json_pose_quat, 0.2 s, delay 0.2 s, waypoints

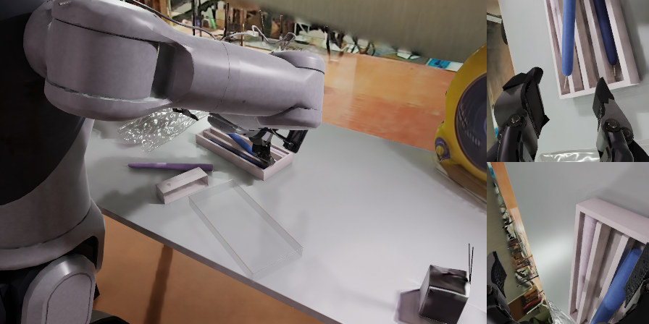R 561 -141 72, 72 -14 -68, -68 4 -73, 119. L 533 122 100, 24 -81 -53, -68 25 -69, 44. Camera -254 -623 665, 66 49 -57, 60 -80 0
{"right": {"position": [0.561, -0.141, 0.072], "rotation": [0.238, -0.614, 0.681, -0.320], "gripper": 0.119}, "left": {"position": [0.533, 0.122, 0.100], "rotation": [0.078, 0.381, -0.787, 0.479], "gripper": 0.044}}

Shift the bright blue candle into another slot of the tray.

{"right": {"position": [0.551, -0.145, 0.061], "rotation": [0.222, -0.618, 0.683, -0.318], "gripper": 0.121}, "left": {"position": [0.542, 0.090, 0.079], "rotation": [0.075, 0.382, -0.787, 0.479], "gripper": 0.041}}
